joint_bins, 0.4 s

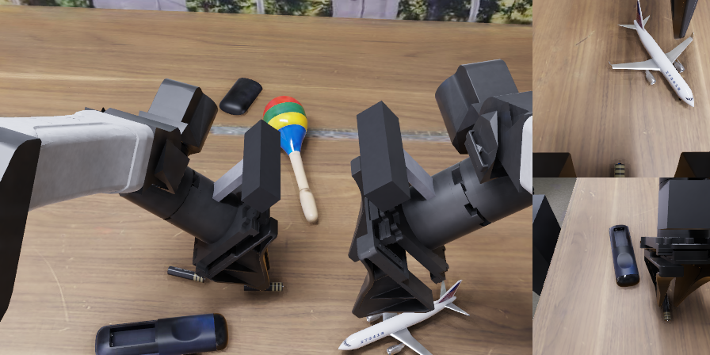R joints 16 94 70 -52 -48 -70, 286 -69 117, -4 76 -65, 100 3 -2, 62. L joints -18 111 71 -30 45 60, 347 36 32, 1 -75 -66, -100 -4 4, 22. Camera -121 1 704, 67 4 -74, 6 -100 0

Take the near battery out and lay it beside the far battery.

128 128 128 128 128 128 216 152 115 139 83 134 156 75
